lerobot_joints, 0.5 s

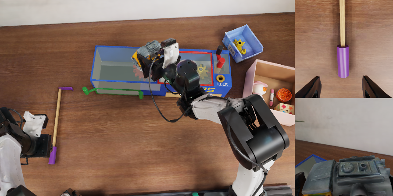R joints 25 113 53 54 -10 11, 476 1 183, 81 57 -10, 54 -81 -22, 88. L joints 34 77 46 -54 4 36, 191 365 89, 10 -1 -99, -3 -100 1, 45. Camera 28 23 885, 37 -1 -93, -5 -100 -1
{"right_j1.pos": 24.6, "right_j2.pos": 112.6, "right_j3.pos": 52.8, "right_j4.pos": 54.1, "right_j5.pos": -10.4, "right_j6.pos": 11.2, "right_grip.pos": 88, "left_j1.pos": 34.4, "left_j2.pos": 77.2, "left_j3.pos": 46.1, "left_j4.pos": -54.1, "left_j5.pos": 3.8, "left_j6.pos": 36.4, "left_grip.pos": 46}

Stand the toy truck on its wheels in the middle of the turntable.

{"right_j1.pos": 24.9, "right_j2.pos": 112.5, "right_j3.pos": 52.1, "right_j4.pos": 53.9, "right_j5.pos": -10.2, "right_j6.pos": 11.5, "right_grip.pos": 78, "left_j1.pos": 34.4, "left_j2.pos": 77.2, "left_j3.pos": 46.1, "left_j4.pos": -54.1, "left_j5.pos": 3.8, "left_j6.pos": 36.4, "left_grip.pos": 46}
